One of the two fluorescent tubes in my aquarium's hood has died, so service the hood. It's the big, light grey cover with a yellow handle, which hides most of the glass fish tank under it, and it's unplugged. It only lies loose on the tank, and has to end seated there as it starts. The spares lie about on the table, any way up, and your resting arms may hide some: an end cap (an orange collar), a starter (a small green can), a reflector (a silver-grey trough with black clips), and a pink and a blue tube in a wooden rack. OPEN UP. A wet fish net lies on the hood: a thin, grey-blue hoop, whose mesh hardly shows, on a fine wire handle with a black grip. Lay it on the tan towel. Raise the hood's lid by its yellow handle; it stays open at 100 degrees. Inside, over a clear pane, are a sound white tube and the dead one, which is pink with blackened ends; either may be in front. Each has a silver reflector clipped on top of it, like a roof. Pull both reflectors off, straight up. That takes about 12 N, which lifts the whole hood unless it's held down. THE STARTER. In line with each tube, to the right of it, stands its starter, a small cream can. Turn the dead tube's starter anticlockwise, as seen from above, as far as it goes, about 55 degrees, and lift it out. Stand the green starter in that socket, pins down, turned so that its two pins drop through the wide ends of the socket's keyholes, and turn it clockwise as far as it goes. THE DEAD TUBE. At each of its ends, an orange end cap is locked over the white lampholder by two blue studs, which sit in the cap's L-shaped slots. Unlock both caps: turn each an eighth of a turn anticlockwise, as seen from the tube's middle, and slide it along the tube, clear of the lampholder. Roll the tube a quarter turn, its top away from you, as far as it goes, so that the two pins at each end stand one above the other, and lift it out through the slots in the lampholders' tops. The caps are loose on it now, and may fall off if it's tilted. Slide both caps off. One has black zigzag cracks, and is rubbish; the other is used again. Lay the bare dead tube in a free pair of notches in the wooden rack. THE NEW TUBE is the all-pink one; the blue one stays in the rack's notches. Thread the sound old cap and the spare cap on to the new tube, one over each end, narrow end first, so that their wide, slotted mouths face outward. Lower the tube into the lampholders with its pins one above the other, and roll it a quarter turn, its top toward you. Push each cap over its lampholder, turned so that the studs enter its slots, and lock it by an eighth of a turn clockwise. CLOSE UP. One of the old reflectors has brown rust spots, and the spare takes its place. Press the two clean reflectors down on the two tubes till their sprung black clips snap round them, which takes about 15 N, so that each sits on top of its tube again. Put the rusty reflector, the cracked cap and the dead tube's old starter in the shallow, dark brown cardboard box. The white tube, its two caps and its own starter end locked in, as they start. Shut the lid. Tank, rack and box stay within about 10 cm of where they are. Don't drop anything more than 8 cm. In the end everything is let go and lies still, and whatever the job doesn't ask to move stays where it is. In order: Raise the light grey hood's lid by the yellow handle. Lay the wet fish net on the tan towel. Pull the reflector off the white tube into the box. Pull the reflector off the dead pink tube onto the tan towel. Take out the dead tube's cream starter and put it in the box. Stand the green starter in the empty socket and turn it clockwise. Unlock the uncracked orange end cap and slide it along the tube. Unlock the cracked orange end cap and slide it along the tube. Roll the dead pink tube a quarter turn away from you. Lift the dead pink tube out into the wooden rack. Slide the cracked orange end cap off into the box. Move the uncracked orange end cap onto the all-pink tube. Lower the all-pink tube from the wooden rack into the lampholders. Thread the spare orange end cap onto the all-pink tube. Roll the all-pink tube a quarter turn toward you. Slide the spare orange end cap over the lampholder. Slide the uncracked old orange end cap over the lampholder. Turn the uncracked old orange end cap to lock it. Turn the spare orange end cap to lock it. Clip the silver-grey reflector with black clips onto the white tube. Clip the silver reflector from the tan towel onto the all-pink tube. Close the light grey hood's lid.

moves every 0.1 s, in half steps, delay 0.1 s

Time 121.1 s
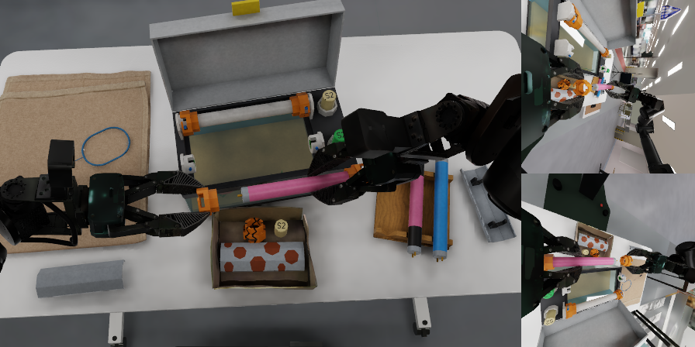C566 R518667318439579504484483597023e617605255 L480667310597522513517482403041e381603243

L504502501
hold
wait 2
L518500504
L529500506502500502500
